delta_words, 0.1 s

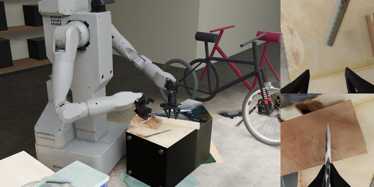R 39 833 1804, 25 86 44, 78 9 -62, 7. L 212 824 1803, 2 98 -22, -74 16 65, 53. Camera 908, 0 34 94, 100 0 0

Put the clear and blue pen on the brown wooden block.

R left 2 down 3 away 36 ccw 2 close 7 L left 8 down 7 near 11 tipaway 4 cw 4 tipright 1 close 1
